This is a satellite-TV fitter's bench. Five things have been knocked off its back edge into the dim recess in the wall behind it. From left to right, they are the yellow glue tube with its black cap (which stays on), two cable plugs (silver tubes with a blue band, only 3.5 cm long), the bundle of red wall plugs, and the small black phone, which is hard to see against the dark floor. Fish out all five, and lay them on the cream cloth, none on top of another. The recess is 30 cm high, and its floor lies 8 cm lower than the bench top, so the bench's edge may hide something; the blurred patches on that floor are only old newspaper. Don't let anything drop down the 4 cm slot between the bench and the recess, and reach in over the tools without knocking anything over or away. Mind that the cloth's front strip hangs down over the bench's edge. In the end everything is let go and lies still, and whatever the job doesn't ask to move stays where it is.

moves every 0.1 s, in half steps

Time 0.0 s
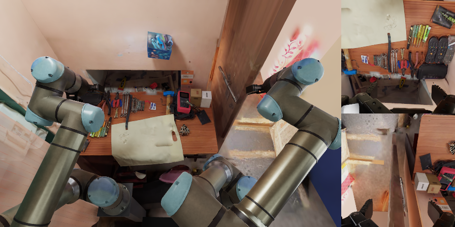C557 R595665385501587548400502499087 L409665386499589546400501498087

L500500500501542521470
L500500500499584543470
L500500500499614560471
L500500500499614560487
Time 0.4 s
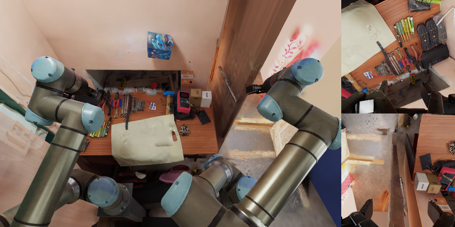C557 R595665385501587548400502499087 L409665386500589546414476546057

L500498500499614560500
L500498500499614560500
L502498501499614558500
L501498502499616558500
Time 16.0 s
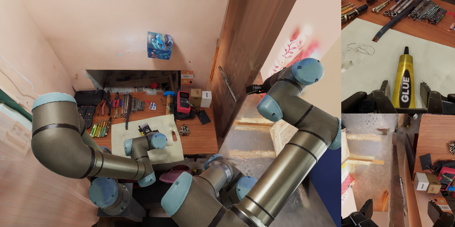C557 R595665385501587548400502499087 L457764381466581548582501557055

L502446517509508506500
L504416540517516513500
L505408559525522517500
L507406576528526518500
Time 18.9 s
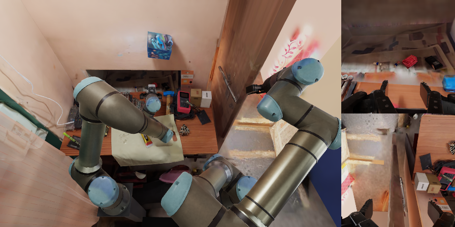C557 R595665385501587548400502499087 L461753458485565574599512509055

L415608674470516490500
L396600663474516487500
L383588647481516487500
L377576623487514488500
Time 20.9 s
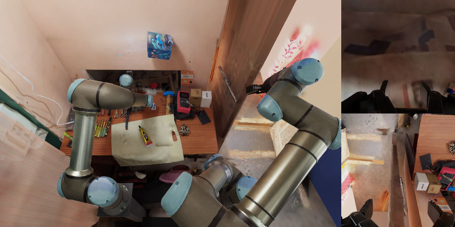C557 R595665385501587548400502499087 L424779497493581558599502510055

L475492485496444507500
L475482483501440511500
L476470481507440514500
L478464482511444515500
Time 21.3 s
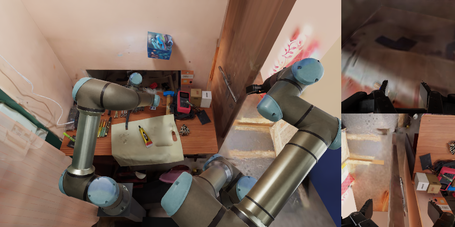C557 R595665385501587548400502499087 L419777494466579551589508546055

L481458485515452514500
L487456488515460512500
L492462490513472512500
L498472493511482507500
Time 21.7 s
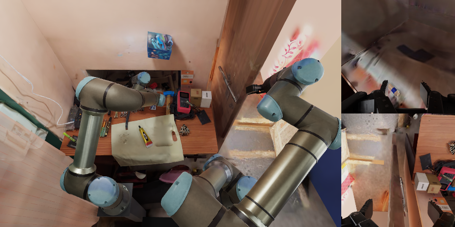C557 R595665385501587548400502499087 L417770492449572547575510566055

L501486498505492503500
L500494500
hold
hold
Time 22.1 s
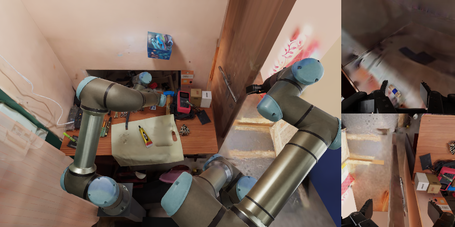C557 R595665385501587548400502499087 L417769492447571547573510568055

hold
L496504507504492507483
L490510516507484512483
L485518519508476517483
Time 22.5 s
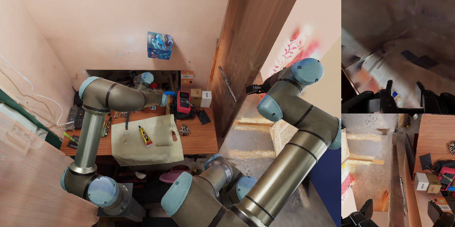C557 R595665385501587548400502499087 L415770494441567545568511572039

L485522517507476514500
L487524511505472512500
L487524509506472510500
L486524505504470507500
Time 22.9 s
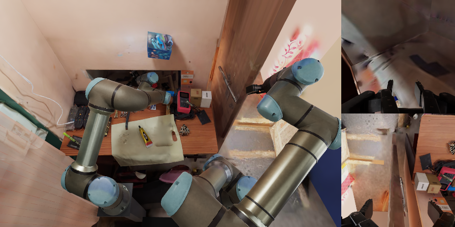C557 R595665385501587548400502499087 L413773496429560536554513584038

L486526505505470505500
L487526501503468503500
L488526499503468503500
L486524496504468501500
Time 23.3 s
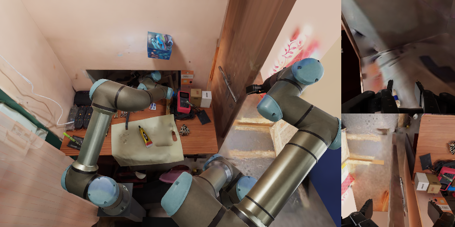C557 R595665385501587548400502499087 L411777496422558523536511593038

L487524495504468499500
L487524493505468497500
L490526491505468495500
L490526491505470495500
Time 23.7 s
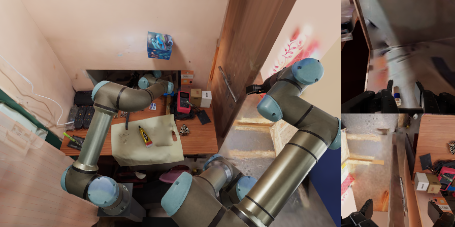C557 R595665385501587548400502499087 L409781495420559509517507598038

L488528489508474494500
L489528487508482494500
L488530484508486492500
L491524487506492493500
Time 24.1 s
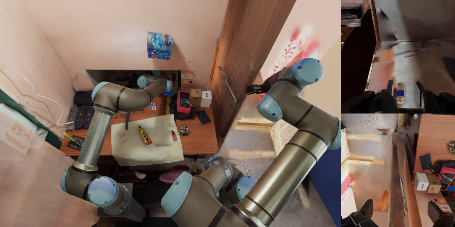C557 R595665385501587548400502499087 L407785493422562503505502600038

L492518490503494495500
L498510493502498499461
L499502498500498500461
L500500500500500500462
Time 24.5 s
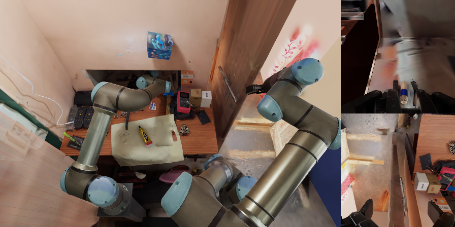C557 R595665385501587548400502499087 L406787492423563502503500600017

L500498500500500500477
L501504498500500500488
L501502498500500500488
L500502500500500500488
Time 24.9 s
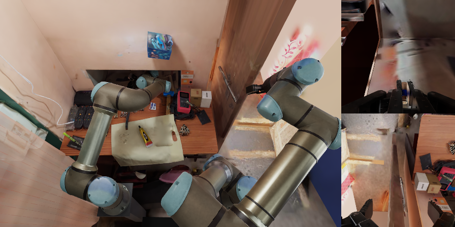C557 R595665385501587548400502499087 L406787492423563503503500600011

hold
hold
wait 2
L512492501497502505490
L526482503497502512490
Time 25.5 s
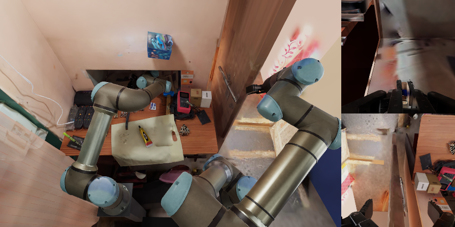C557 R595665385501587548400502499087 L407786492422562502504501600011

L548452506498512522490
L560430509501520529490
L554418506503532530490
L541420502508536525490
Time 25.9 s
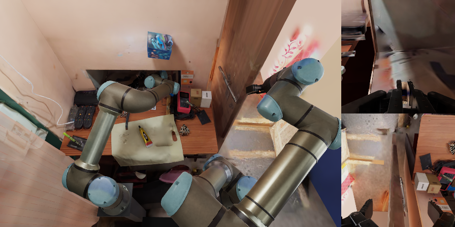C557 R595665385501587548400502499087 L416775493414548514517502598011

L524428496512540518490
L520430495513540514490
L512438495512538509490
L508444494512534509490
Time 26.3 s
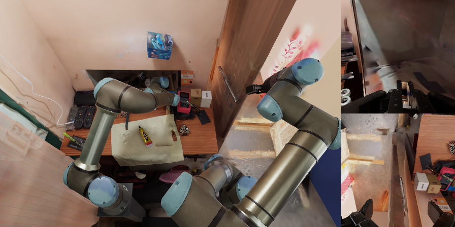C557 R595665385501587548400502499087 L419764492416539538541498591011

L503466497507520504490
L502482499503508503490
L502494501
L502494501
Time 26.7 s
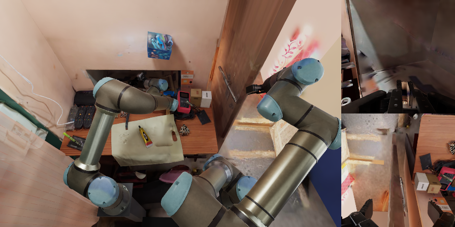C557 R595665385501587548400502499087 L420761492418537544546497589011

L502496501
L500496500
hold
hold
hold
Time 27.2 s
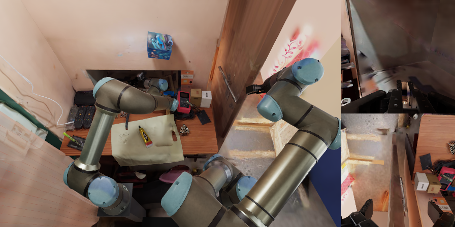C557 R595665385501587548400502499087 L420761492418537544546496589011

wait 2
L505498495500502500490
L523492477499504498490
L548486450496508493490
L569480419495510488490
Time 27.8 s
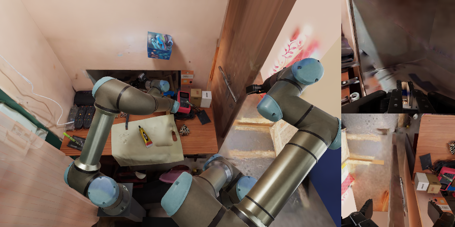C557 R595665385501587548400502499087 L425759486421539546549496587011

L580478391493514486490
L579478361491514485490
L573480339489516485490
L559486321489514487490
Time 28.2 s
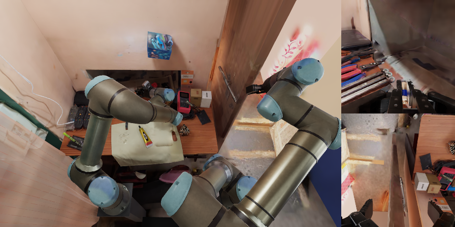C557 R595665385501587548400502499087 L439755461429549551557496582011

L541492310489514487490
L519500307487512486490
L497506313487512488490
L481512328488510491490
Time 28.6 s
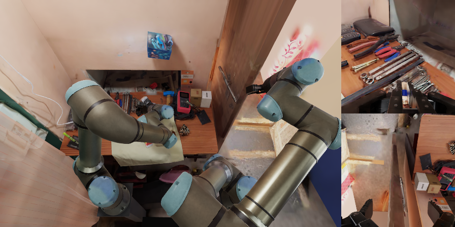C557 R595665385501587548400502499087 L441755426437558552563498578011

L469516347489508493490
L465518373491506494490
L467516405493504496490
L478512443495502497490
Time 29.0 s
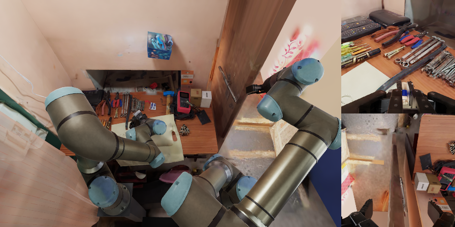C557 R595665385501587548400502499087 L436758405441563551566500575011

L490506475
L498502493
hold
hold
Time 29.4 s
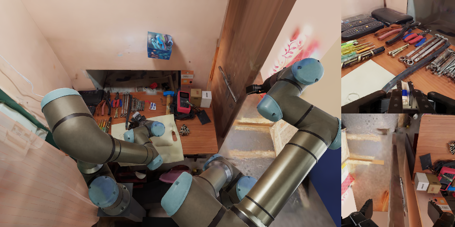C557 R595665385501587548400502499087 L435758403442563551566500575011

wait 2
L500514500
L500524500
L500534500
L500534500
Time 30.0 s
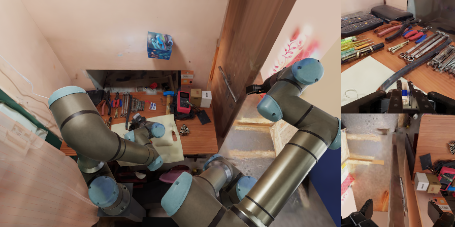C557 R595665385501587548400502499087 L435762403442563551566500575011

L500526500
L498518499
L499508498500500500521
L499504498499500502521
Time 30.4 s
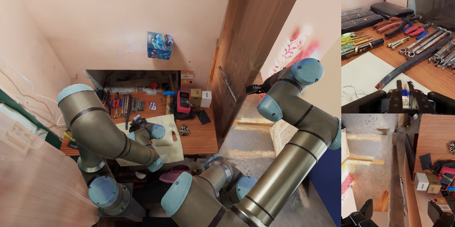C557 R595665385501587548400502499087 L435765403442563551566500575015

L500500500500500500521
L500500500500500500512
hold
hold
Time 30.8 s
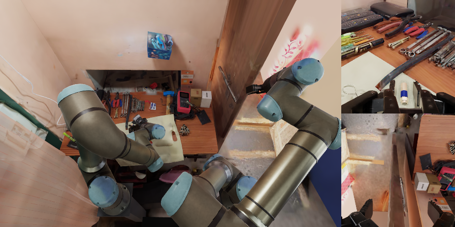C557 R595665385501587548400502499087 L435765402442563551566500575032

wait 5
L498472508502508501500
L498446514504516501500
L494422530505530503500
L492422539507538504500
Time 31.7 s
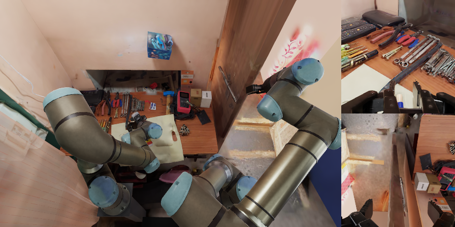C557 R595665385501587548400502499087 L435756406448562559575499567032

L487426550507544504506
L486434552508544502506
L484444554508544502506
L486450552508544502500
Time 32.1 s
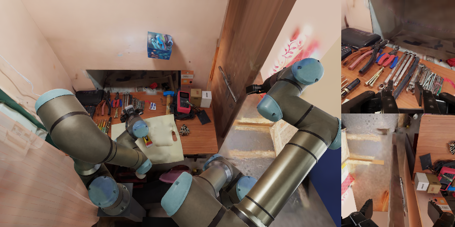C557 R595665385501587548400502499087 L432744415466558574590497543037

L486456554508544500500
L486456554508542500500
L486462552508540500500
L489464549506536500500
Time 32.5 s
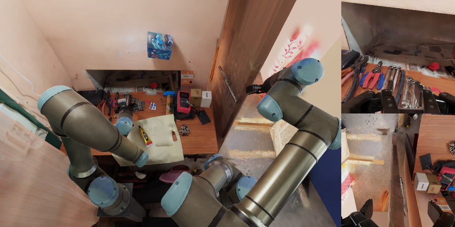C557 R595665385501587548400502499087 L430736425487554583598495518038

L494480530504522499500
L497490512502508501500
hold
hold
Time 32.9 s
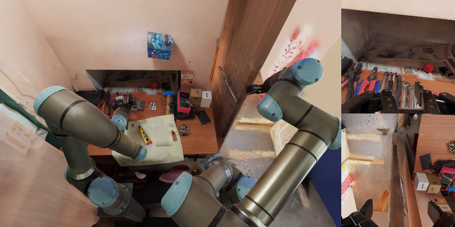C557 R595665385501587548400502499087 L429734427493552585599495512038

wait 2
L504504507498502499500
L518514527496506501500
L534528559491512504500
L548546587487518509500
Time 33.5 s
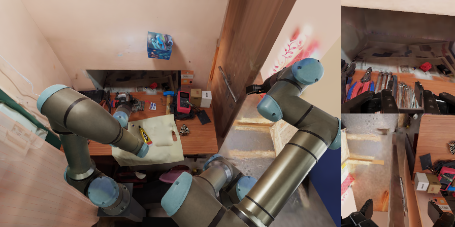C557 R595665385501587548400502499087 L433737434496555583600497507038

L556558610485524511500
L558572627483528510500
L555580640481532508500
L547588646481534508500
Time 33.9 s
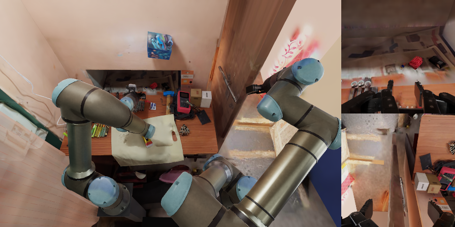C557 R595665385501587548400502499087 L444750457507564576599502489038

L538592648484536506500
L525592641486534505500
L511590631487534503500
L501582616489532501500
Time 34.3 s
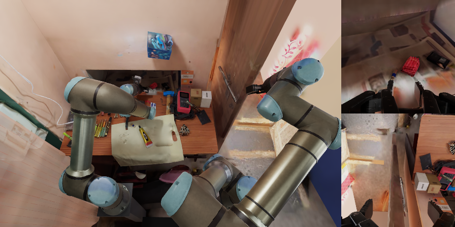C557 R595665385501587548400502499087 L448766482521571567595503467038

L493574599492528500500
L490562580496524499500
L489546557496518499500
L491530533498512499500
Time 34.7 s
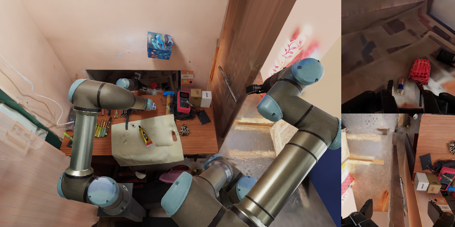C557 R595665385501587548400502499087 L446776495531573561589501454038

L495514513
L497506503
hold
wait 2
L503510505498506501500
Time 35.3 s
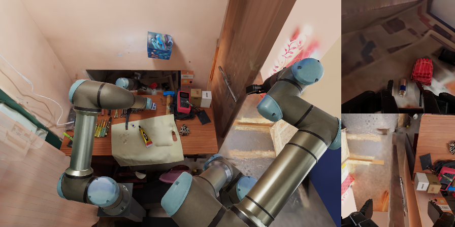C557 R595665385501587548400502499087 L446777496532573561588501453038

L506518510493510502500
L509524513491516504500
L507524512493516504500
L507524512495518505500
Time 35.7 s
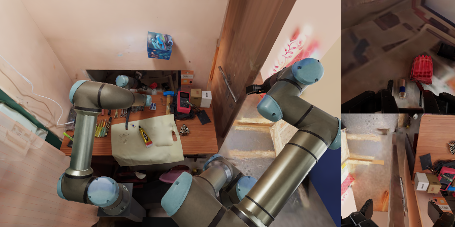C557 R595665385501587548400502499087 L447781499535576554583501445038

L507524512495516503500
L509524513496516501500
L507524512498514501500
L506520510498508501500
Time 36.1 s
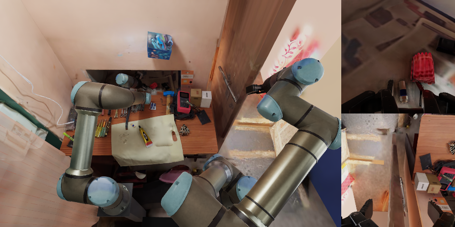C557 R595665385501587548400502499087 L449785501539578549578500437038

L505514505
L503508503500500500462
L502504501500500500462
L500502500500500500462
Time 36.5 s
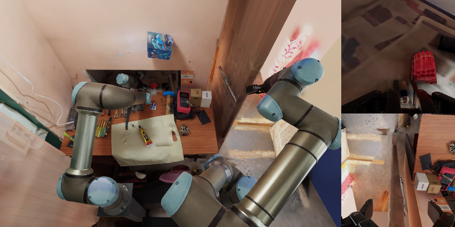C557 R595665385501587548400502499087 L449787501539578548577500437017

L500500500500500500478
L500500500500500500488
L500500500500500500488
L500500500500500500488
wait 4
L499494496500496500490
L496488491500490500490
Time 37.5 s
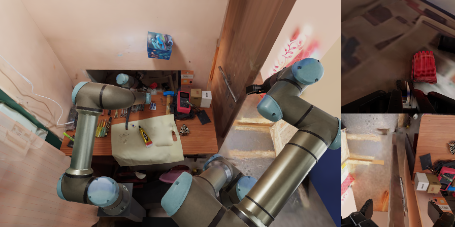C557 R595665385501587548400502499087 L449787501538578549578500438012

L493466480501476496490
L491448473504464493490
L492434469511460490490
L495432470517462490490
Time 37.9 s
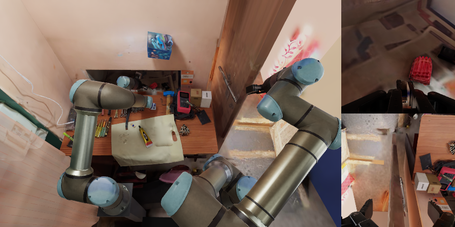C557 R595665385501587548400502499087 L447778496531575559590499455012

L499430473521466489490
L500430475526466488490
L502432478530470489490
L504432478532472490490
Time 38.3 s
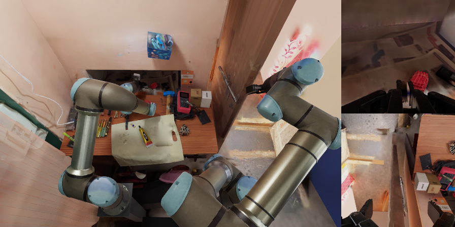C557 R595665385501587548400502499087 L447766492521562576597498474012

L505436483531476492490
L506442485529478493490
L504466491517488496490
L502488494506494500490
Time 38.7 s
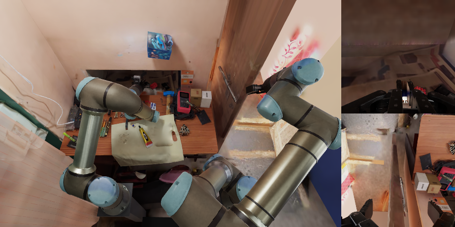C557 R595665385501587548400502499087 L448757489514549586599497485012

hold
hold
hold
hold
L505498489500502500490
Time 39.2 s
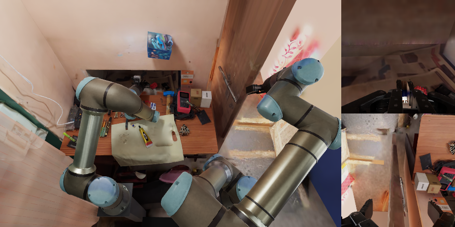C557 R595665385501587548400502499087 L448757489514549586599498486012

L514494460495508503490
L527488418488518507490
L535486373480526511490
L537488332476532512490
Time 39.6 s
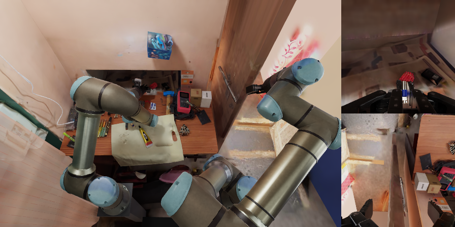C557 R595665385501587548400502499087 L453756473521557579597501474011

L533492302474534514490
L524496281474536514490
L513500274474538512490
L502506279477536510490
